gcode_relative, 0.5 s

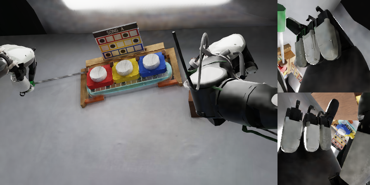R 445 -188 122, -1 26 -97, -100 -6 0, 39, tips 38 107 70, 42 41 77, 22 76 5, 36 77 -8, 48 76 -26. L 512 377 49, 10 -37 -92, 97 24 1, 14, tips 37 -87 63, 37 -44 65, 23 -70 6, 37 -68 -8, 51 -65 -21. Camera 6 -211 719, 56 29 -77, 20 -96 -22

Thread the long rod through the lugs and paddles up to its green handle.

T1 G91 G1 X0.0 Y0.0 Z0.0 A0.0 B0.0 C0.0 S45.1
T2 G91 G1 X0.5 Y0.5 Z0.7 A-0.3 B0.0 C0.0 S7.1
